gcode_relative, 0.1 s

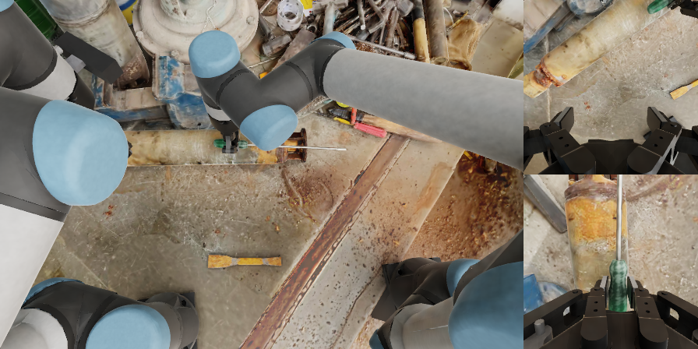R 391 97 134, -1 -1 -100, -98 18 0, 22. L 332 313 306, -1 2 -100, -65 -76 -1, 85. Camera 63 68 767, 35 -4 -94, -13 -99 -1

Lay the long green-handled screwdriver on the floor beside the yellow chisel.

T1 G91 G1 X-26.3 Y12.4 Z-1.5 A0.0 B-0.2 C0.4 S0.2
